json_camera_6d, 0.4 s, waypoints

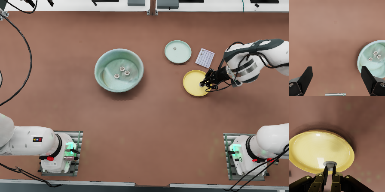R 357 -76 1054, -56 31 77, 5 94 -34, 15. L -475 -425 813, 6 31 95, 100 -2 -5, 89. Camera 1038, -1 -33 -94
{"right": {"position": [0.357, -0.076, 1.054], "rotation": [0.829, 0.151, 0.538, 0.051, 0.939, -0.342], "gripper": 0.015}, "left": {"position": [-0.475, -0.425, 0.813], "rotation": [0.000, -0.952, 0.307, 0.998, -0.018, -0.054], "gripper": 0.089}}

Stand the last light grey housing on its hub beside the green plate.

{"right": {"position": [0.272, -0.130, 1.042], "rotation": [0.917, -0.292, 0.272, 0.371, 0.874, -0.313], "gripper": 0.005}, "left": {"position": [-0.475, -0.425, 0.813], "rotation": [0.000, -0.952, 0.307, 0.998, -0.017, -0.054], "gripper": 0.089}}
